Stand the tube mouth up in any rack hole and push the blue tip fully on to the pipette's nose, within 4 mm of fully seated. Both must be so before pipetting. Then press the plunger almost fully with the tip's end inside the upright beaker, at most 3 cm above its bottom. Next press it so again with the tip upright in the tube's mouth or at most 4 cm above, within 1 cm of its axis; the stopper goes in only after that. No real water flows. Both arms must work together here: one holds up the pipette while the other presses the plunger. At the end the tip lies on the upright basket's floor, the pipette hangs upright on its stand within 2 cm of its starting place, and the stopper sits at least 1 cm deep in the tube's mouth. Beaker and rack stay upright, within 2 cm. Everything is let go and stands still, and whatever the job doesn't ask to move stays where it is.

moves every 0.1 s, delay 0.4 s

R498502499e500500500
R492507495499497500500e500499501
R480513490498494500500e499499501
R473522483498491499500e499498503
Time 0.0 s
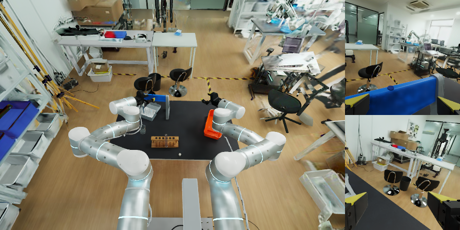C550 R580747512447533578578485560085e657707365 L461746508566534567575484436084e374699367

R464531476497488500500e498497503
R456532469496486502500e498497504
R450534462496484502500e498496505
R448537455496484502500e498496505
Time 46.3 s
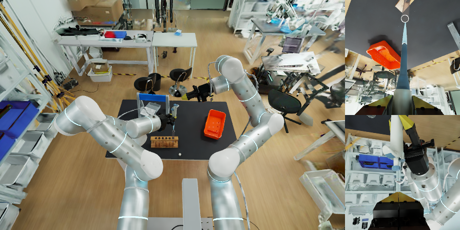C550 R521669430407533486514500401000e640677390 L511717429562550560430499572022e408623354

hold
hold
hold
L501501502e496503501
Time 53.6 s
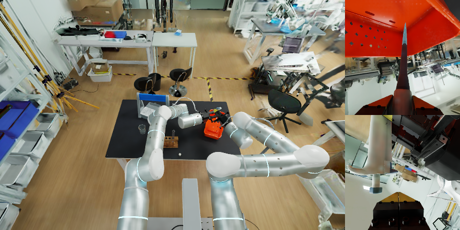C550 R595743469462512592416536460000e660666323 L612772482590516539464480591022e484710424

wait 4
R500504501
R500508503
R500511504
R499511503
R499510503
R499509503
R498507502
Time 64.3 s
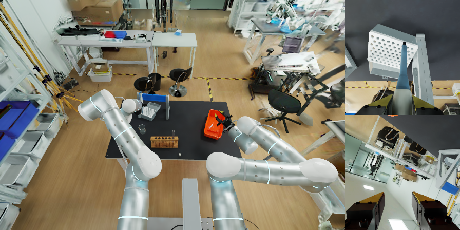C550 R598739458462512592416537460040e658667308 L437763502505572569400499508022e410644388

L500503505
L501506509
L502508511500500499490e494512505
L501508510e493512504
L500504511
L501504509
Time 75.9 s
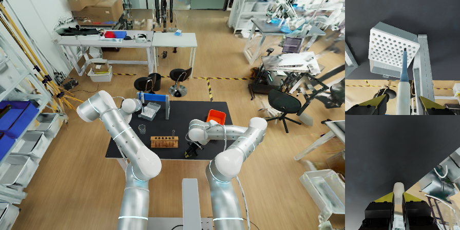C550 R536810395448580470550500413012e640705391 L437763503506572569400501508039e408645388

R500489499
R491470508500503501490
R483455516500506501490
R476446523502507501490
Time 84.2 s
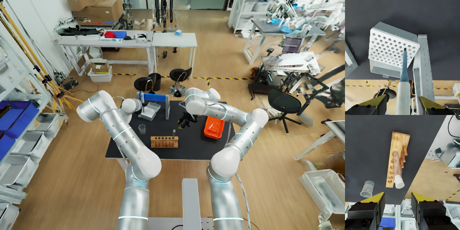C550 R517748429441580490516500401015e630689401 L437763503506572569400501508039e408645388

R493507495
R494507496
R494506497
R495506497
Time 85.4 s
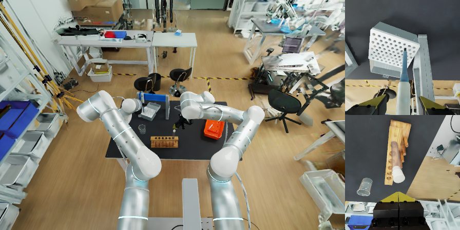C550 R509752427441580490516500401000e626688404 L437763503506572569400501508039e408645388

R502508500
R501508500
R501508500
R501507500
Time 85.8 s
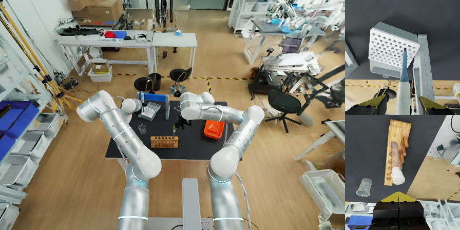C550 R509754427441580490516500401000e626688404 L437763503506572569400501508039e408645388

R502506500
R502504500
R501503501
R501502501
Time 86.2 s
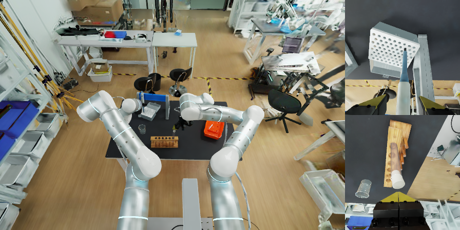C550 R509755427441580490516500401000e626688404 L437763503506572569400501508039e408645388

R501502501
R501502500
hold
hold
hold
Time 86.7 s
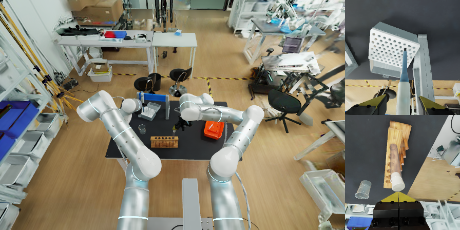C550 R509756427441580490516500401000e626688404 L437763503506572569400501508039e408645388

hold
R500501500
R500502500
R500503500
R500503500
R500503500
R500503500
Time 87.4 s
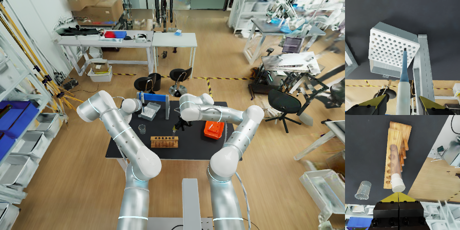C550 R509757427441580490516500401000e626687404 L437763503506572569400501508039e408645388

R500503500
R500503501
R500503501
R500503501
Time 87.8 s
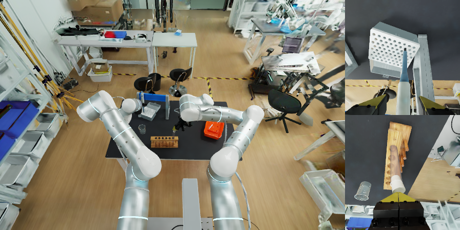C550 R509758427441580490516500401000e626687404 L437763503506572569400501508039e408645388

R500503501
R500504501
R500504501
R500504501
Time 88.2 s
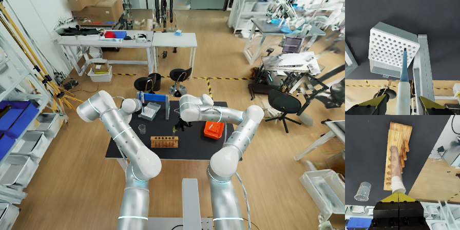C550 R509759427441580490516500401000e626688404 L437763503506572569400501508039e408645388

R501502501
R501502500
R501502499
R501502499
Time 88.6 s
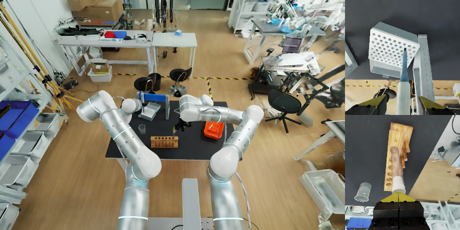C550 R509760428441580490516500401000e626688404 L437763503506572569400501508039e408645388

R501502499
R501502499
R501502499
R501502499
R501492499
R501482499
R517468504501500501538
R533459510501500503538
R524471512501502503528
R507486510501503502509
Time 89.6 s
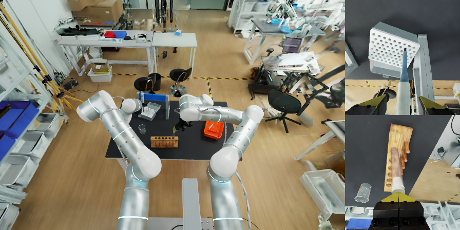C550 R511756427442581489517499401004e628688403 L437763503506572569400501508039e408645388

R500497501
hold
hold
hold
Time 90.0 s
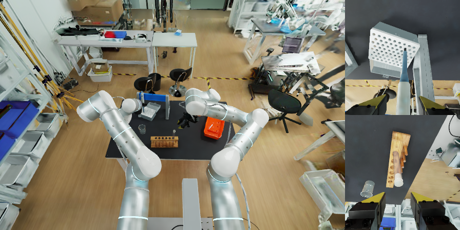C550 R518748429441580491516500401037e631689400 L437763503506572569400501508039e408645388

hold
hold
hold
hold
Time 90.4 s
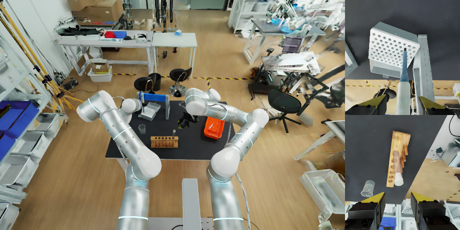C550 R518748429441580491516500401037e631689400 L437763503506572569400501508039e408645388

hold
hold
hold
hold
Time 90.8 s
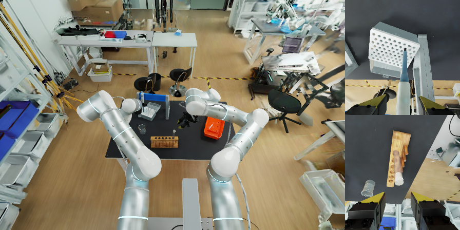C550 R518748429441580491516500401037e631689400 L437763503506572569400501508039e408645388

hold
hold
hold
hold
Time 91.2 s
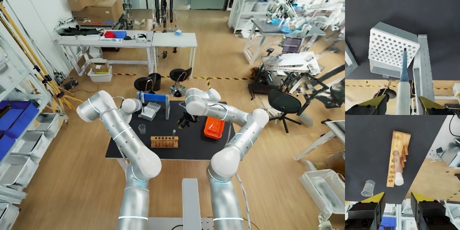C550 R518748429441580491516500401037e631689400 L437763503506572569400501508039e408645388

done
